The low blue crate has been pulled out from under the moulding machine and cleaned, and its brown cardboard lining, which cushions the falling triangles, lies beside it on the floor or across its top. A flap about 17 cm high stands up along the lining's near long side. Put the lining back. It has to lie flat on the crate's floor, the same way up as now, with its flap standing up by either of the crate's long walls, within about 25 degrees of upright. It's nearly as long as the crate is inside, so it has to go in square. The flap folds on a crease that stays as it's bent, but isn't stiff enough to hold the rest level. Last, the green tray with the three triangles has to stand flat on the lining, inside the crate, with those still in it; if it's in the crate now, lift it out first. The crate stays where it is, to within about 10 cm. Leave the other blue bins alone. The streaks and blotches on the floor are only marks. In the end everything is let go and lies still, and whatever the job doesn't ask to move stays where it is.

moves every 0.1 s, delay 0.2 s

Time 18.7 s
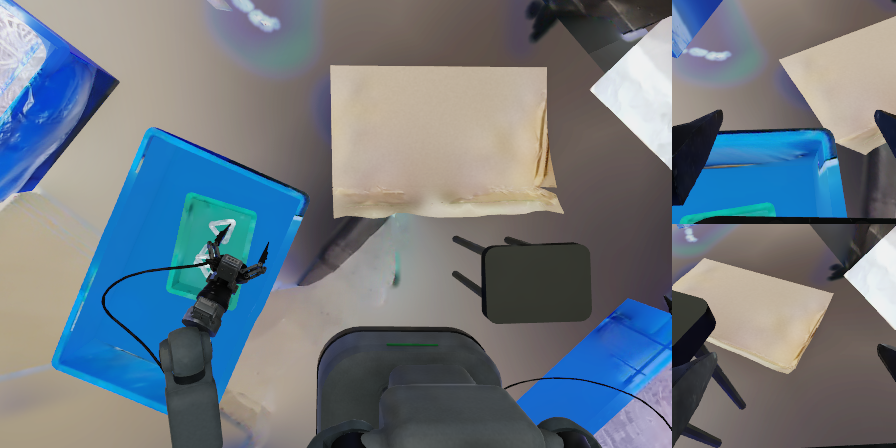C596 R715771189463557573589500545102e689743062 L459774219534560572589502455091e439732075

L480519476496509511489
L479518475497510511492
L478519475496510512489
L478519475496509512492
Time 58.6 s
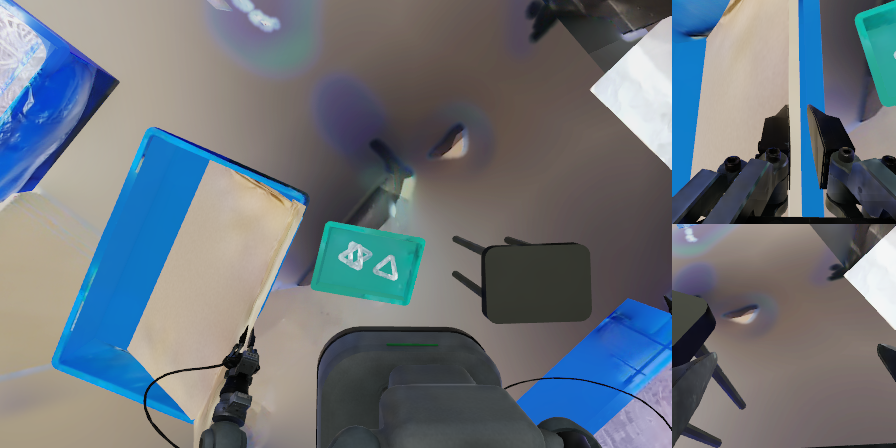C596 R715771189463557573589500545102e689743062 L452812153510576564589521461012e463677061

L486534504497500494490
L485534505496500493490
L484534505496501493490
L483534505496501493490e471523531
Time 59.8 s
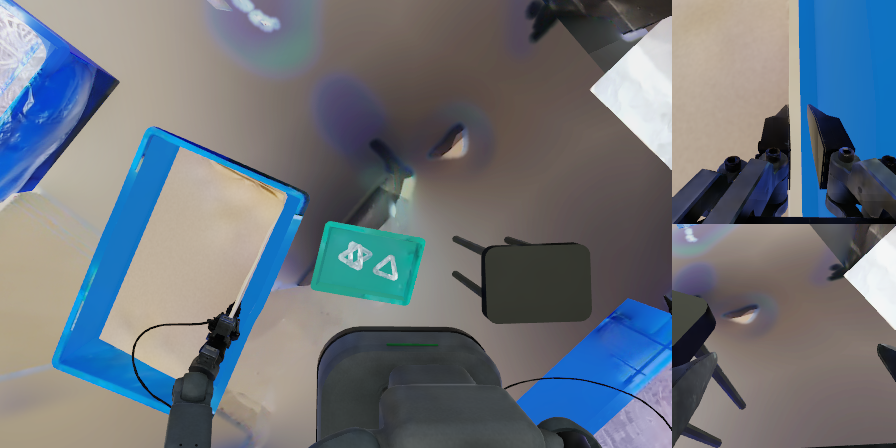C596 R715771189463557573589500545102e689743062 L439852159526578557592499460012e434706091

L501517498
L501514498
L501512497
L502510497
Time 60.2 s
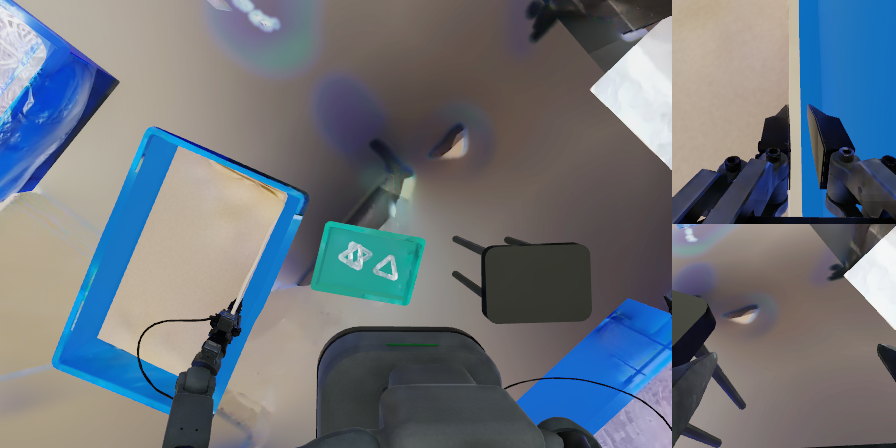C596 R715771189463557573589500545102e689743062 L438858159526578557592499460012e431711098

L502509497
L502508498
L502509498
L502508498
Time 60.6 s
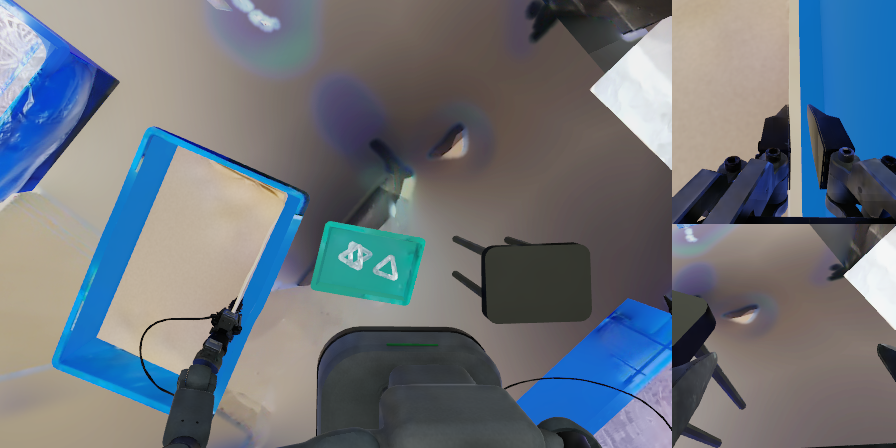C596 R715771189463557573589500545102e689743062 L438861159526578557592499460012e431713102

L502505497
L503502497
L503501498
L503501498
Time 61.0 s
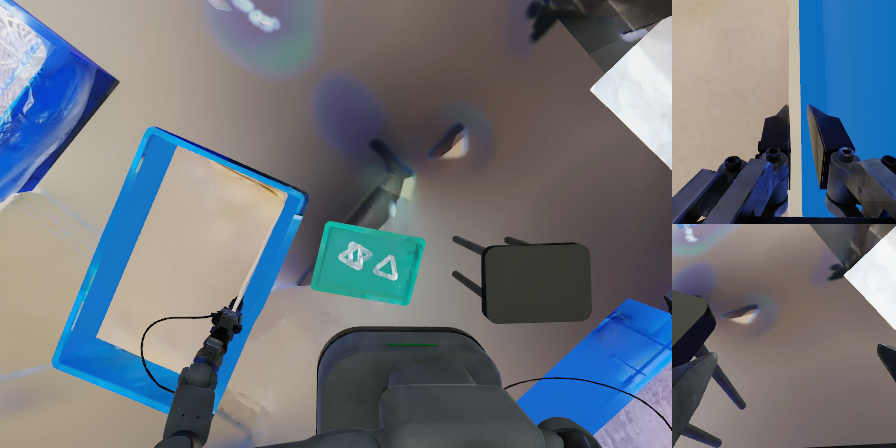C596 R715771189463557573589500545102e689743062 L438863159525578557592499460012e430715104

L503501497
L503501497
L503501498
L502501498
L502501498
L502501499
L501500499
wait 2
L500500500500500499519
L500500500500500499519
L499500500500500500515
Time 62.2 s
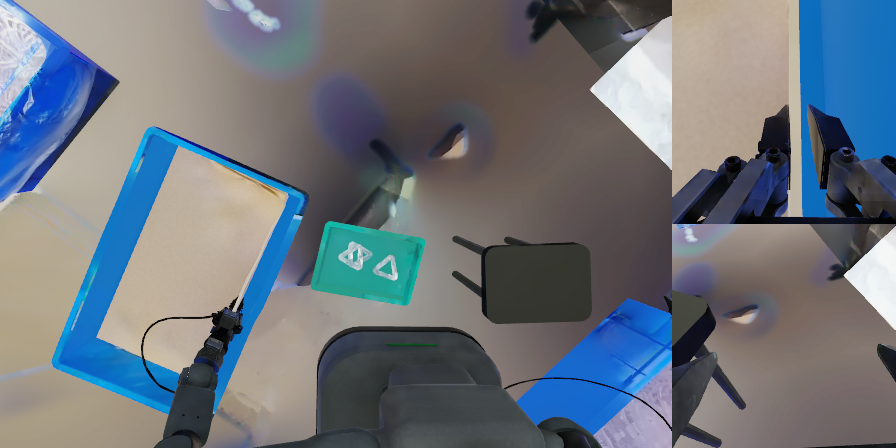C596 R715771189463557573589500545102e689743062 L439863158527578556592498460014e430715105

L498500500500500501505
hold
hold
hold
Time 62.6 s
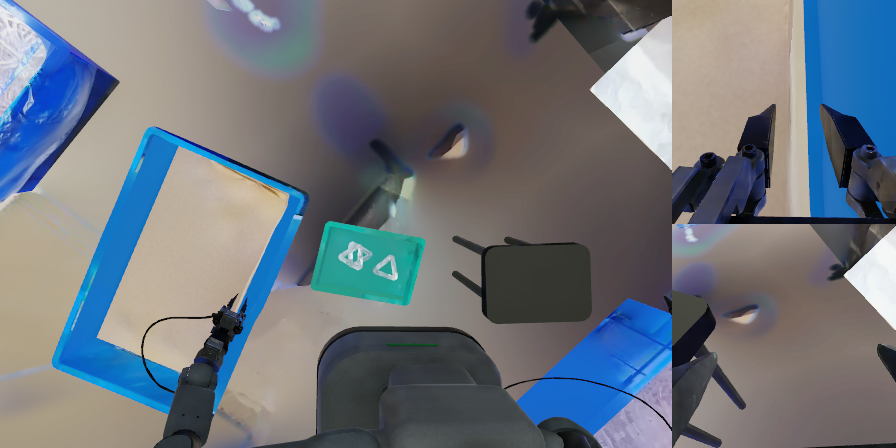C596 R715771189463557573589500545102e689743062 L439864158526578556591498459029e430715105

L499498500
L498496498
L497490493
L496486490
L495476488
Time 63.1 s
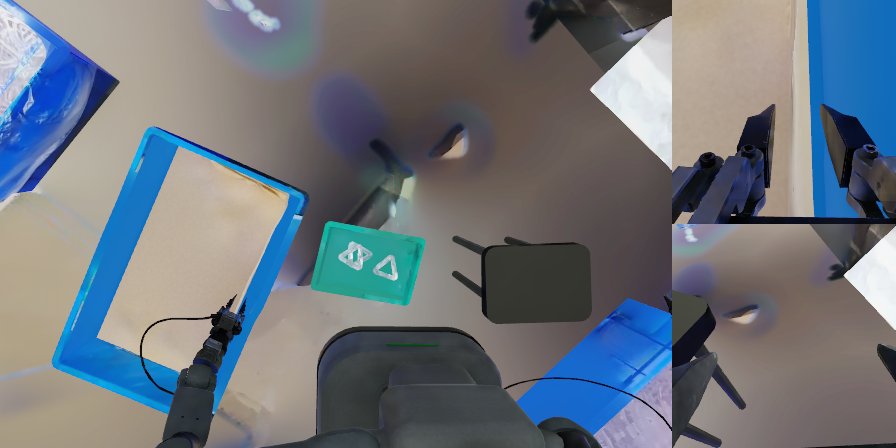C596 R715771189463557573589500545102e689743062 L438862157526578556591498460030e431713101

L495469487
L496460490
L499456493
L506457499501500500508
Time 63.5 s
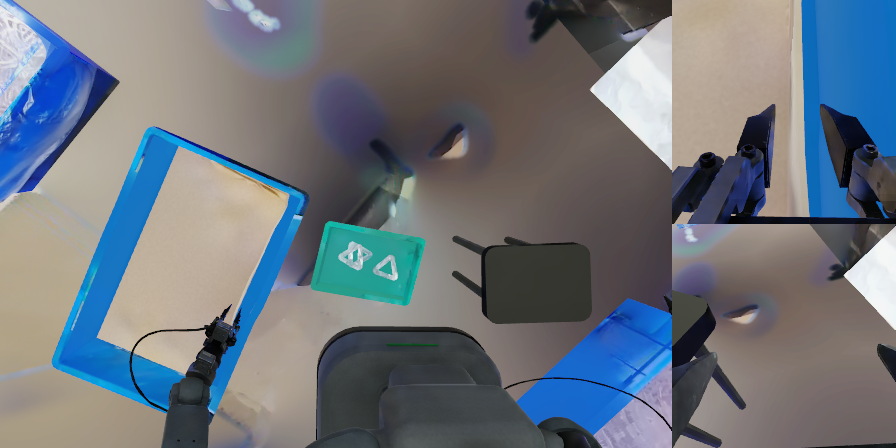C596 R715771189463557573589500545102e689743062 L435850151526579556592498460030e435704090

L511462502501500500508
L522474505500500499511
L527485505500499500507
L535496506500499500509
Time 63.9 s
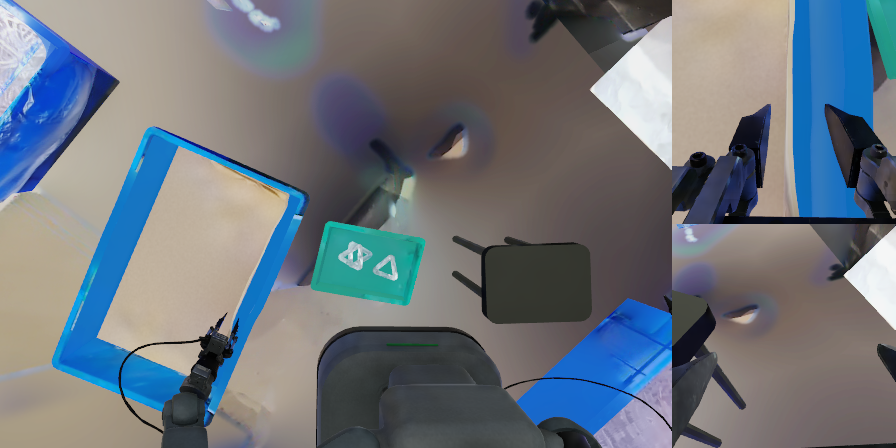C596 R715771189463557573589500545102e689743062 L438835150525579556592499461038e441694079

L538503505500499500506
L541507505500499499509e496498510
L541508503499498499506e494499513
L542508503499499499508
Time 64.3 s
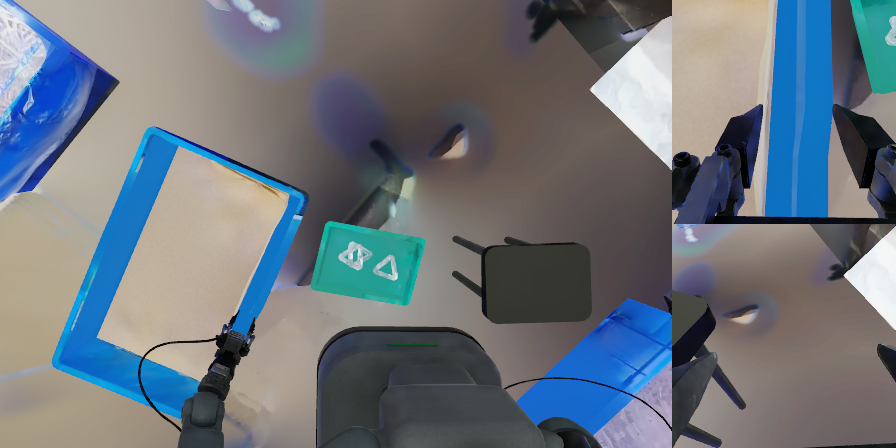C596 R715771189463557573589500545102e689743062 L450835153522579557593500464048e443692078

L541508503499499499505
L539511505
L538512507499499499500
L533516510498498498500
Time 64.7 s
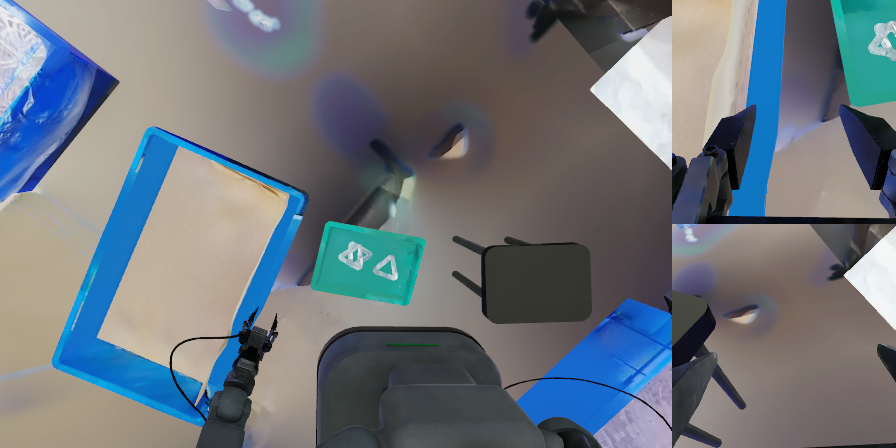C596 R715771189463557573589500545102e689743062 L465839155521580557594500466055e440694083

L530519512497499497500e484522529
L524524515497499497500e483525534
L521526516497499497500
L516528516496499497500
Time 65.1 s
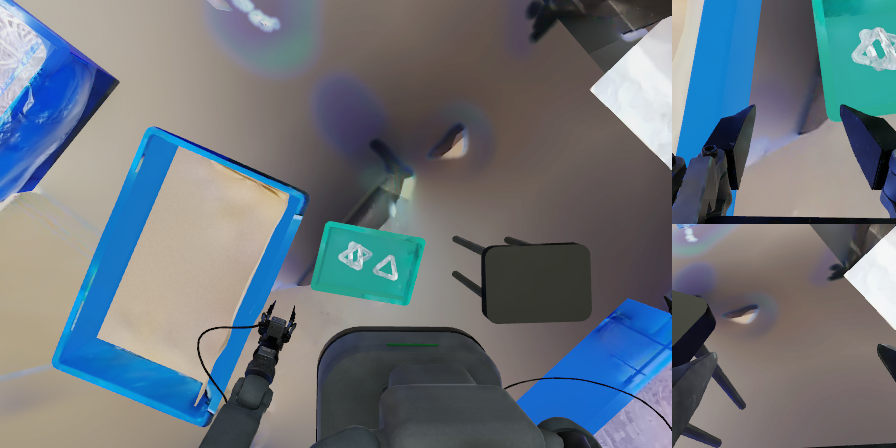C596 R715771189463557573589500545102e689743062 L477847160522581555595495469055e435702092

L515528516496499497500
L514528517497499497500
L515528517496499497500
L514528518496499497500
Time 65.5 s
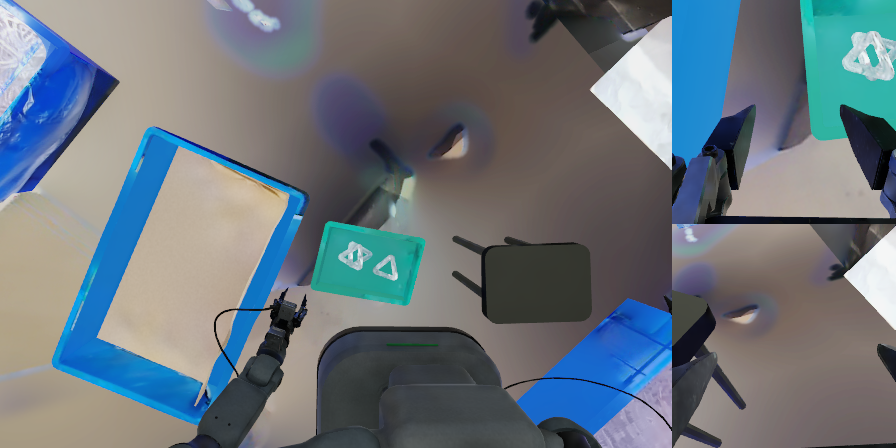C596 R715771189463557573589500545102e689743062 L484858166525583551595489471055e431714106

L514528518497499497500
L513527517497499498500
L511524514497499498500
L508518511
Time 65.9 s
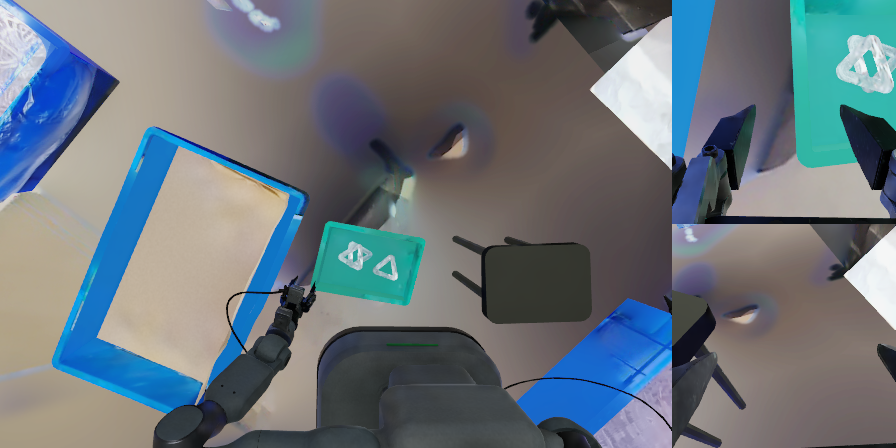C596 R715771189463557573589500545102e689743062 L490869173528584547595482474055e430724119

L506514510499500499500
L505512508498499499500e502513507
L505511508e502511505
L505509506499500499500
